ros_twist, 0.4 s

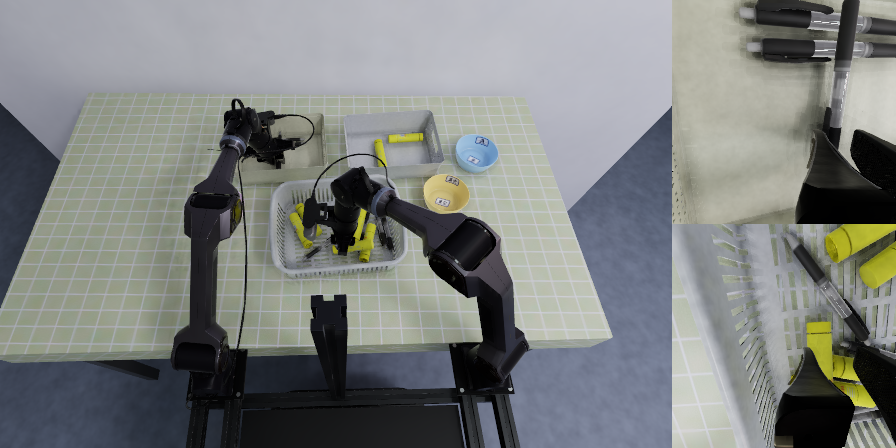R 279 16 66, -1 8 -100, 100 -6 -1, 35. L 556 197 26, 23 -20 -95, 1 -98 20, 24. Camera -138 14 894, 48 2 -87, 0 -100 -2

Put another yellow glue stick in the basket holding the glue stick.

right_twist: {linear: {x: -0.003, y: 0.005, z: -0.087}, angular: {x: -0.12, y: 0.13, z: 0.02}}
right_gripper: {position: 0.036}
left_twist: {linear: {x: -0.004, y: 0.002, z: 0.027}, angular: {x: 0.02, y: -0.03, z: -0.02}}
left_gripper: {position: 0.025}
